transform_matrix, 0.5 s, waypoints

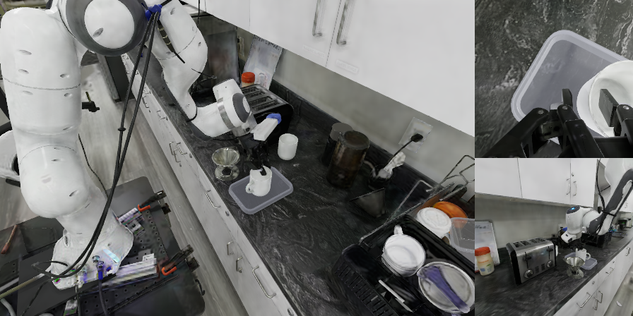R 565 -25 78, 24 -43 -87, -87 -49 0, 34. Camera 142 -536 719, 38 64 -66, 85 -52 -1
matrix: 0.427 -0.872 0.240 0.565 -0.757 -0.490 -0.433 -0.025 0.495 0.003 -0.869 0.078; gripper: 0.034

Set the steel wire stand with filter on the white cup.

matrix: 0.488 -0.814 0.315 0.500 -0.566 -0.570 -0.595 0.052 0.664 0.112 -0.739 0.145; gripper: 0.030
